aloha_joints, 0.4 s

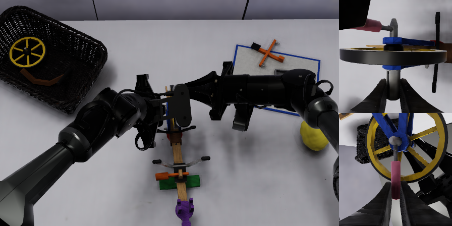R joints 15 119 -77 87 62 72, 413 -23 171, 16 92 -37, -93 26 25, 8. L joints -36 106 -77 8 36 50, 393 47 125, 46 -21 -86, -89 -11 -45, 13. Camera 28 14 931, 40 0 -92, 1 -100 0
[-0.626, 1.844, -1.346, 0.141, 0.621, 0.874, 0.13, 0.260, 2.085, -1.349, 1.518, 1.086, 1.263, 0.08]

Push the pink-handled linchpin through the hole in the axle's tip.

[-0.626, 1.844, -1.346, 0.141, 0.621, 0.874, 0.00, 0.262, 2.087, -1.347, 1.519, 1.082, 1.264, 0.00]
